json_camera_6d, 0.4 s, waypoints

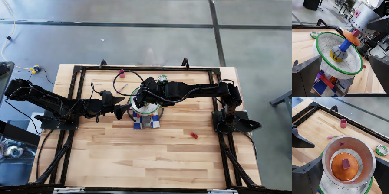R -1 -30 865, -41 -22 89, 83 -50 25, 66. L -101 25 903, 87 -27 41, 49 41 -77, 79. Camera 1024, 1 -42 -91
{"right": {"position": [-0.001, -0.030, 0.865], "rotation": [-0.389, -0.835, -0.390, 0.827, -0.503, 0.252], "gripper": 0.066}, "left": {"position": [-0.101, 0.025, 0.903], "rotation": [-0.039, -0.872, -0.487, 0.488, 0.409, -0.771], "gripper": 0.079}}

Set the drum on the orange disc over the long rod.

{"right": {"position": [-0.001, -0.027, 0.870], "rotation": [-0.387, -0.834, -0.393, 0.825, -0.504, 0.258], "gripper": 0.025}, "left": {"position": [-0.101, 0.025, 0.903], "rotation": [-0.040, -0.873, -0.487, 0.487, 0.408, -0.772], "gripper": 0.080}}
